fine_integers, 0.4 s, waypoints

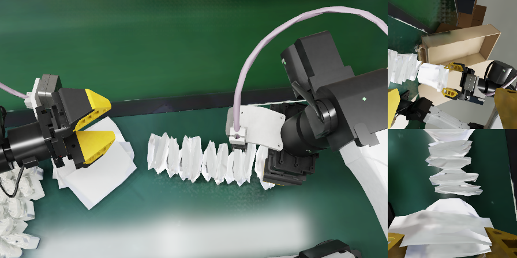R 201 -128 196, 5 24 -97, 97 -24 -1, 57. L 259 127 233, 28 -94 -19, 22 -13 97, 85. Camera 59 9 804, 30 -3 -95, -9 -100 0
20068,-12797,19637,-23329,-18319,-2821,5722,25890,12732,23278,17175,4113,853,8471

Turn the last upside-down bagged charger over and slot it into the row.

20165,-12926,14649,-23278,-18368,-2729,5117,25884,12727,23269,17181,4090,875,8570
